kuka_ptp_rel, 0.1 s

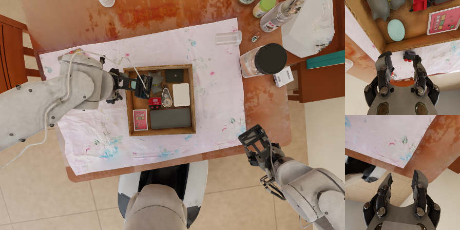R joints 4 -14 -20 -123 -14 6 63, 316 -270 114, 12 12 -98, 71 -71 0, 53. L joints -1 -47 16 -88 24 -38 -58, 428 224 101, 0 -4 -100, -100 -3 0, 54. Camera 444 44 706, -13 -2 -99, 18 -98 0

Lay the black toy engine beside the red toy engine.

R: GRIP(53.1)
L: PTP_REL {A1 0.40, A2 1.55, A3 0.34, A4 -0.88, A5 3.21, A6 -2.00, A7 1.93}
L: GRIP(53.9)
